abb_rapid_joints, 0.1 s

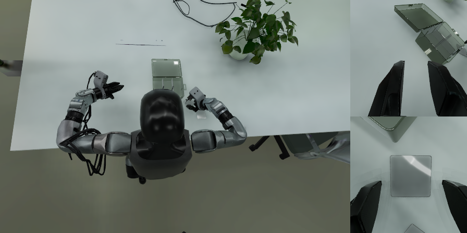R joints -21 -65 22 -17 46 49 20, 247 -194 26, 37 33 -87, 64 -77 -1, 64. L joints -16 74 -11 -1 -77 25 -38, 294 173 120, 54 -74 -40, -61 -67 42, 25. Camera -70 53 926, 25 -16 -95, -4 -99 16
T_ROB_R: MoveAbsJ [-21.4,-64.5,22.3,-16.8,46.1,49.3,19.9], vmax, fine, tool0;
T_ROB_R: g_MoveTo 63.7;
T_ROB_L: MoveAbsJ [-15.7,74.5,-11.2,-1.3,-76.7,25.1,-38.3], vmax, fine, tool0;
T_ROB_L: g_MoveTo 24.9;

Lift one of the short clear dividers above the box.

T_ROB_R: MoveAbsJ [-21.8,-63.3,23.8,-14.6,44.3,47.6,20.7], vmax, fine, tool0;
T_ROB_R: g_MoveTo 63.1;
T_ROB_L: g_MoveTo 25.8;
